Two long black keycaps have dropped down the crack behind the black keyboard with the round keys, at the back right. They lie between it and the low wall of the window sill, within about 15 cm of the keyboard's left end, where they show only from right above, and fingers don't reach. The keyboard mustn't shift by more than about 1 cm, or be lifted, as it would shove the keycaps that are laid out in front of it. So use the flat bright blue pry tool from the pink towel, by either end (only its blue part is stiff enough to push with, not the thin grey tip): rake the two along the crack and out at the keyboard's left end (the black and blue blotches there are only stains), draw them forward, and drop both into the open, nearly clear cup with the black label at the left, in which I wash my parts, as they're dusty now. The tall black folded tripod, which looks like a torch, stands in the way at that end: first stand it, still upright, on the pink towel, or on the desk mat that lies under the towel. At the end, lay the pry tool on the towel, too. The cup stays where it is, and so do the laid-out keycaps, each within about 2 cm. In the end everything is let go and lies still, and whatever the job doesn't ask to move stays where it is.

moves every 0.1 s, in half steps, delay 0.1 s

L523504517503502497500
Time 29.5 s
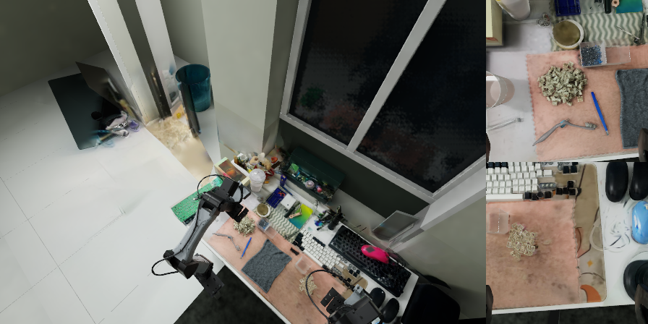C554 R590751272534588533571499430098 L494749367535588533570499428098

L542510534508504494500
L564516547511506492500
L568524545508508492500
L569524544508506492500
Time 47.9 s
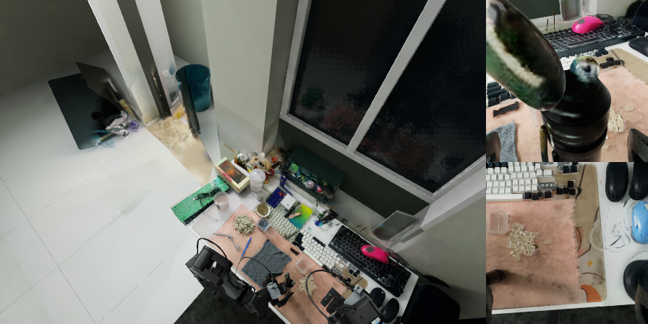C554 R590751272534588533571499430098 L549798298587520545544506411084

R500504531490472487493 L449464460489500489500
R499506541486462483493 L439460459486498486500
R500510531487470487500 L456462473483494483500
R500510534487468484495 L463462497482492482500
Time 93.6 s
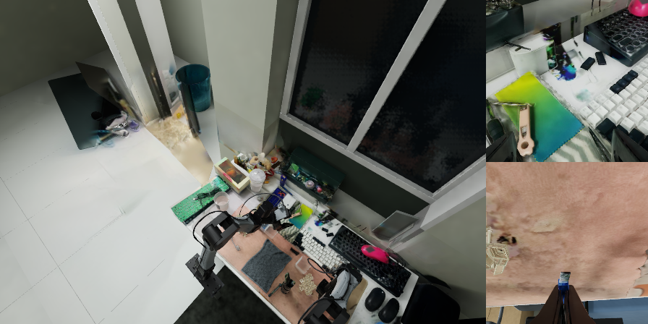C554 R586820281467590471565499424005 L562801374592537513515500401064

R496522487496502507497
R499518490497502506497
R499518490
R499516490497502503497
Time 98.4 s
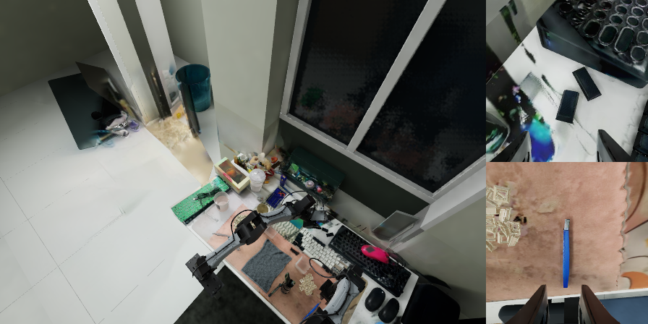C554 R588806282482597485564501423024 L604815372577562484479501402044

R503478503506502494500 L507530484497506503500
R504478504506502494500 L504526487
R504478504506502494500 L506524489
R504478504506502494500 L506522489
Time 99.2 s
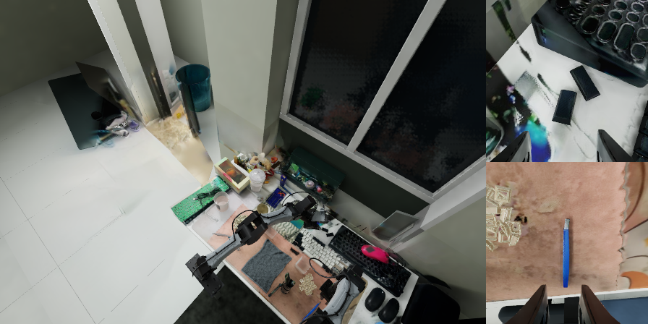C554 R589805282483598487564501423024 L605816372577562483478501402044

R503490503 L503522489
R501496501 L503522489
L504522487
L503522489
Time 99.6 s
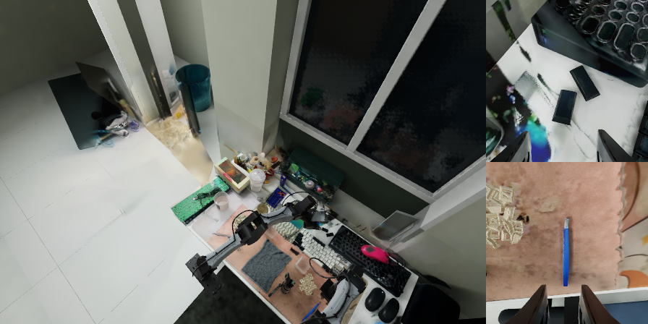C554 R589804282484598488564501423024 L605817372577562483478501402044

L504518490
L503514492
L503512492
L503512492
L503512492
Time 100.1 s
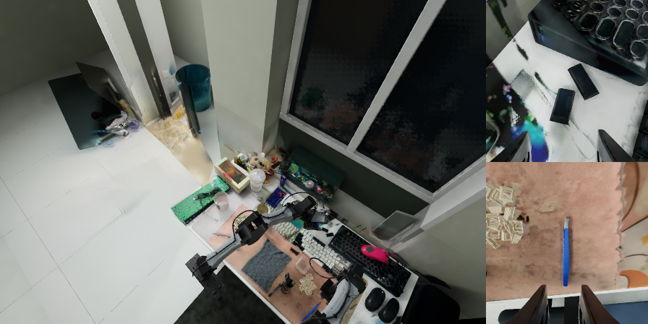C554 R589804282484598488564501423024 L605817371576562483478500403044

L503512492
L503512492
L503512492
L504512493
L501508496
hold
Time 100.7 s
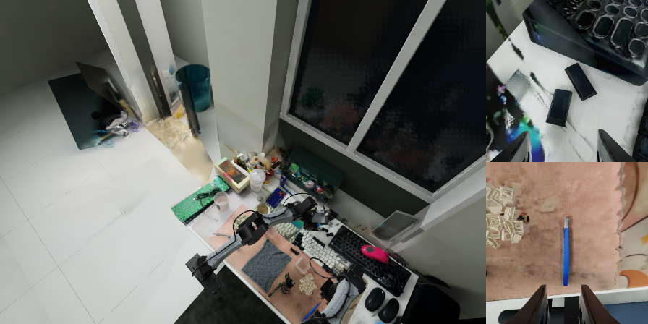C554 R589804282484598488564501423024 L605819370576562481477500403044

hold
hold
L510510504500498497500
L521520507499498496500
L518520507
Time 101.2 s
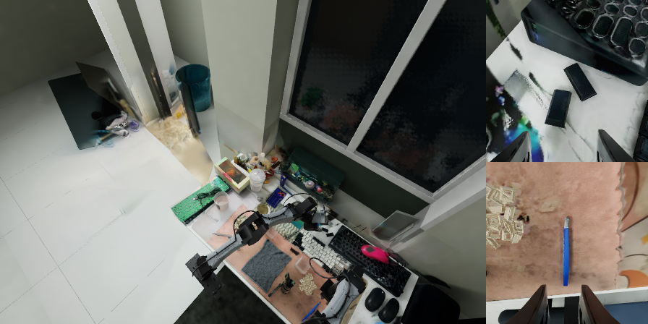C554 R589804282484598488564501423024 L606820371576562482476500403044

L517522503
L518514501
L518510501499498496500
L514510500
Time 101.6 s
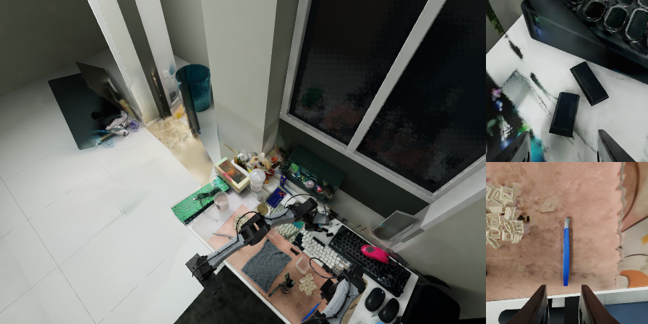C554 R589804282484598488564501423024 L609824371577561481476500403044

L511512500
L511510500
L511510500
L513512501
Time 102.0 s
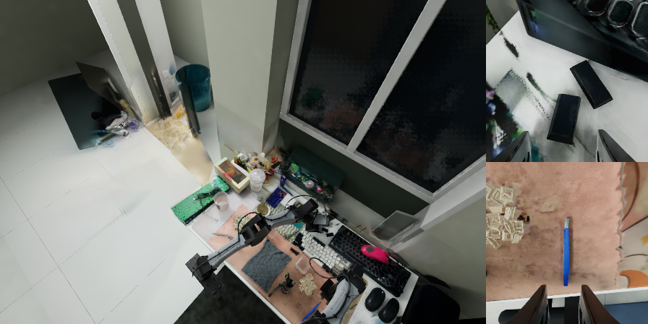C554 R589804282484598488564501423024 L610826371577561481476500403044

L510508501
L507504501
L504504501
L504504501
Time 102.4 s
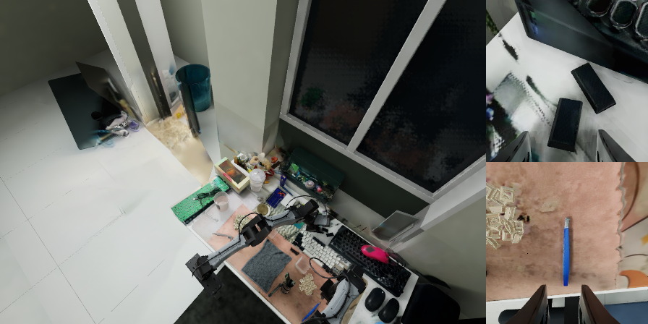C554 R589804282484598488564501423024 L611827371577561481476500403044

L504504501
L503504500
L503504500
L503504500
L501504501
L503504503
L501506501
L503504503
L503506503
L503504503
L501504501499496499460
L501504501499496499460
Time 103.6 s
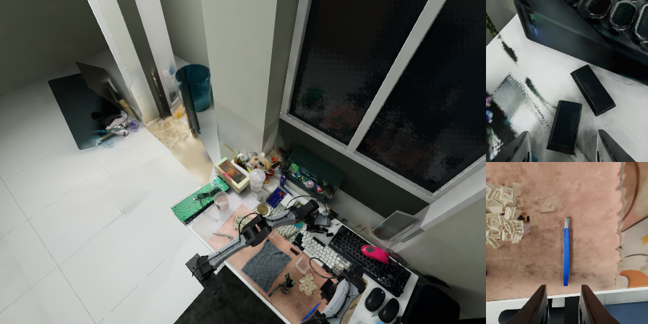C554 R589803282484598488564501423024 L611827371577560481476501403032

L499508501497496500480
L497512500497496503486
L497512500497496503486
L497512500497496503486
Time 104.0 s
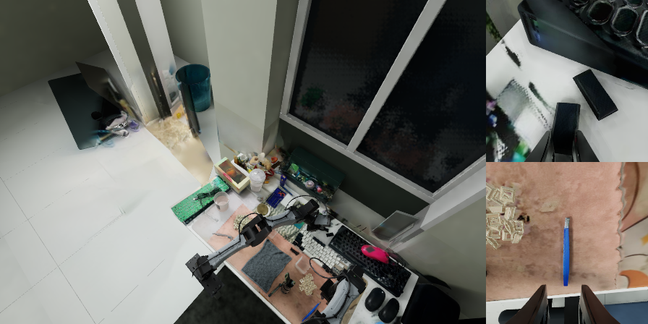C554 R589803282484598488564501423024 L612826371578560481476501403015

L497510500
L497510500
L497510500
L497510500
L497510500
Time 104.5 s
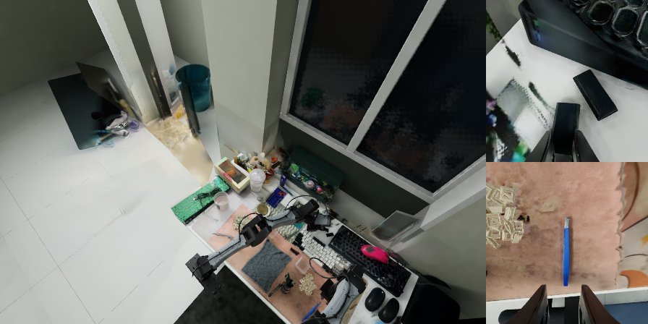C554 R589804282484598488564501423024 L612826371578560481476500403015

L496510501
L496510501
L496510501
L496508501
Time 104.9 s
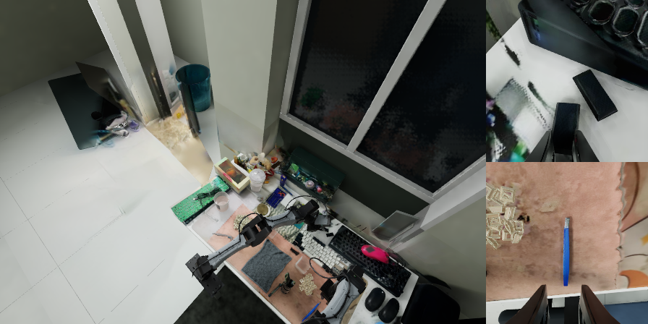C554 R589803282484598488564501423024 L612826371578559481477500403015

L496508501
L496508501
L496508501
L496508501
L497480506501498499490
L497450511504498496490
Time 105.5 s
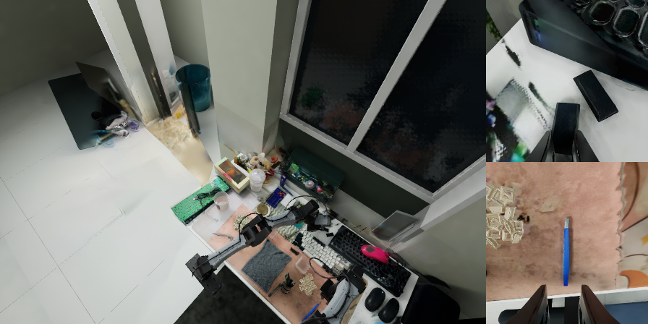C554 R589803282484598488564501423024 L612826371579559481477500403015

L496406518507496490490
L496360524510494484490
L486326528510488484490
L492340523510490484490
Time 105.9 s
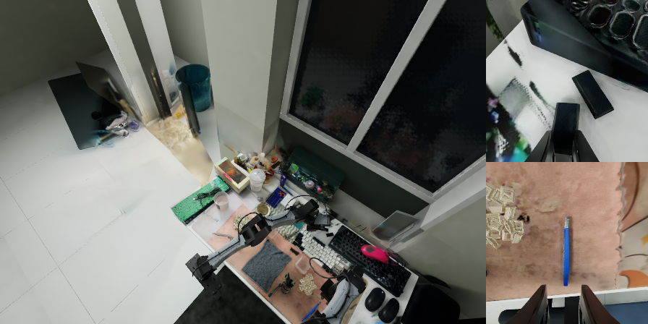C554 R589803282484598488564501423024 L611820371579559483478501402015

L482340524508486486490
L462370521503480494490
L445384521499474501490
L435384523500470503490
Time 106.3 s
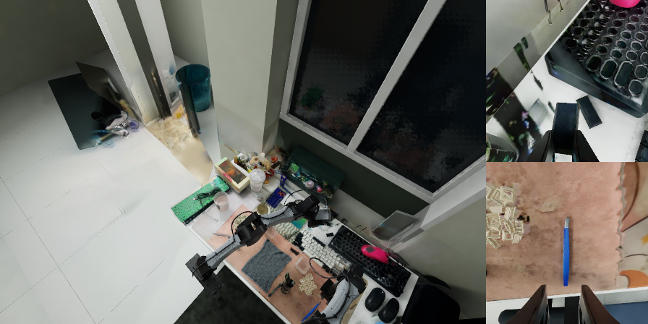C554 R589804282484598488564501423024 L606806371580559489485502401015

L431382524501468501490
L424388520501466501490
L419398518500466503490
L414408518500466503490
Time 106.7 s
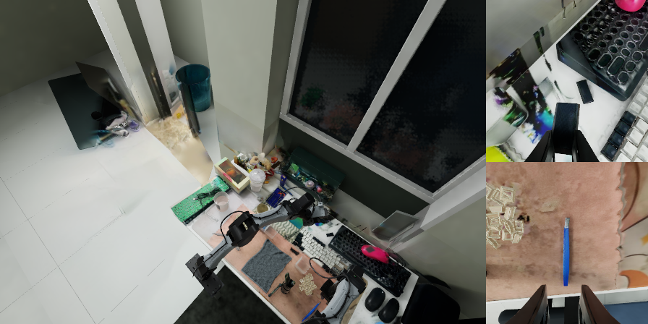C554 R589804282484598488564501423024 L595795371577564500500500400015

L409416523501466501490
L429428523501474499490
L428434524501474499490
L421440523501474501490
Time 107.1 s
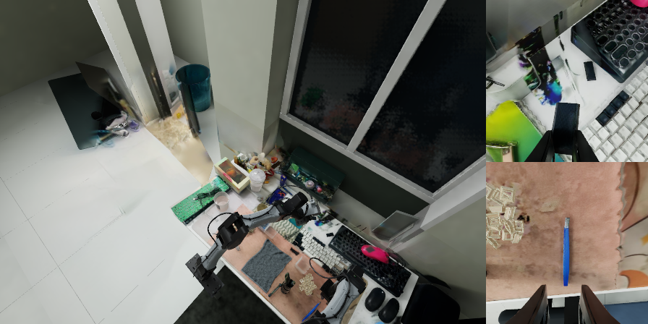C554 R589804282484598488564501423024 L584790372574566509513499401015

L424444520501476501490
L419438524503476500490
L414444524503476500490
L407450525501474501490
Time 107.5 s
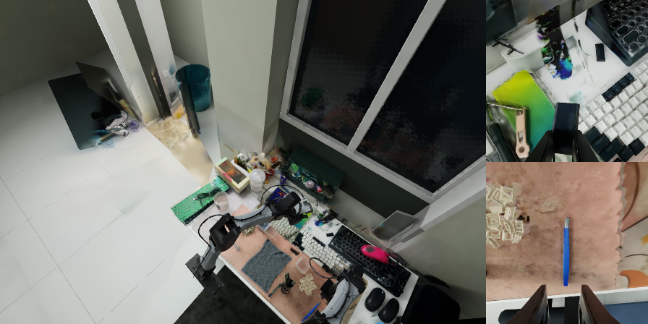C554 R589804282484598488564501423024 L572788373569570515524498403015

L407452528503476503490
L405458527501478504490
L404462528501478504490
L429462523503484500490
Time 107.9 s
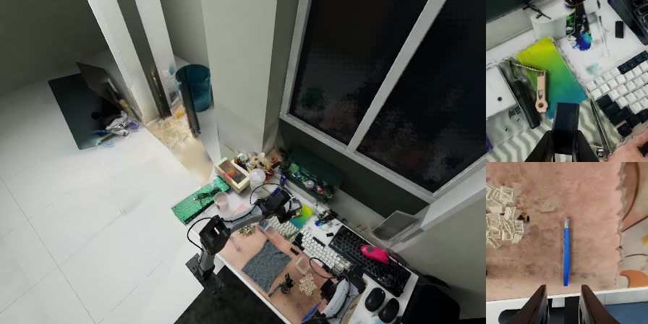C554 R589804282484598488564501423024 L557787376563575521535498406015

L432464525503484500490
L424468528503484503490
L408470533501482504490
L431464527504488501490
